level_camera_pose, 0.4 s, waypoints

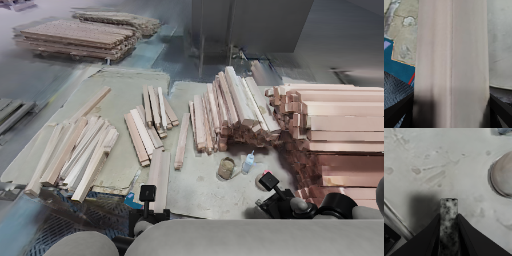R 246 631 258, -33 85 41, 79 0 62, 19. L -119 635 233, 1 77 64, 100 -1 -1, 71. Base. Camera 681, 0 71 70, 100 -1 0
R562658314467585541579500562019 L470659308501577564600499499071 B500500500

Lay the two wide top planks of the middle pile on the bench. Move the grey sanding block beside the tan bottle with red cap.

R562659315469585542579499561013 L470660306501579562600500498031
